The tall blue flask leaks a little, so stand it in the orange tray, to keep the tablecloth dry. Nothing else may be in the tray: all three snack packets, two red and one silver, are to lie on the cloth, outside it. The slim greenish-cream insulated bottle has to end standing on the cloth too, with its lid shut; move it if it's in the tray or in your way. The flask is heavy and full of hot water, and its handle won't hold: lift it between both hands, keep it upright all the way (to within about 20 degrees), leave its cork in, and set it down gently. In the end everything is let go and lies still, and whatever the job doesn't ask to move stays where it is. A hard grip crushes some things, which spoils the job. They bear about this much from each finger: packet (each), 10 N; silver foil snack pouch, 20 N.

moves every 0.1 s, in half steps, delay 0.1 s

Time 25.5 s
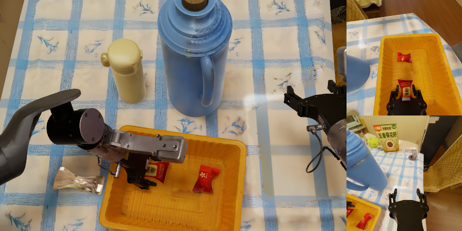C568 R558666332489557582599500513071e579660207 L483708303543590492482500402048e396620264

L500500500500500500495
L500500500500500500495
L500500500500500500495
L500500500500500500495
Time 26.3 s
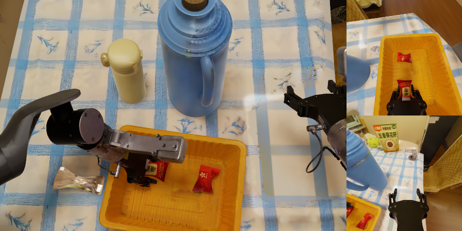C568 R558666332489557582599500513071e579660207 L483709303543590492482500402039e396619263

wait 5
L497476501500500500495
L494452501500500500508
L491420506
L487402508
L462414520
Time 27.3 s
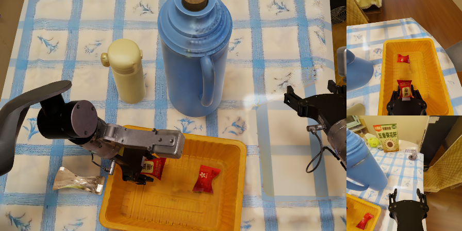C568 R558666332489557582599500513071e579660207 L482695303543590491481499402038e392614262

L438434530
L426466534
L429486536
L436498529
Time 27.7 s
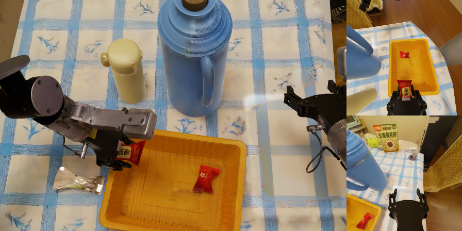C568 R558666332489557582599500513071e579660207 L471687307543590491481500402038e387609259

L435500528
L432502528
L435502528
L448526522
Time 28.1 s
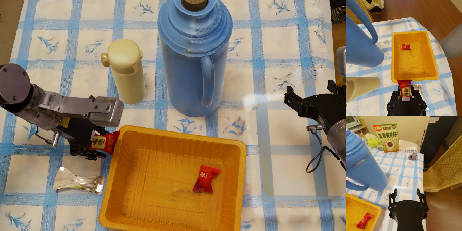C568 R558666332489557582599500513071e579660207 L458687312543590492481500402038e385607256

L458552519
L469554510
L489548502
L503546499
